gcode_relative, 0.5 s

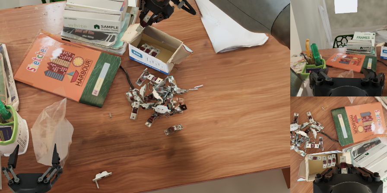R 699 -89 187, 15 27 -95, 65 69 30, 15. L 416 226 146, 95 -12 -27, -14 -99 -4, 89. Camera 117 11 1006, 41 -7 -91, -17 -98 0

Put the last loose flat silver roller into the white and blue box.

T1 G91 G1 X5.9 Y-6.6 Z-29.3 A0.0 B0.0 C0.0 S0.0
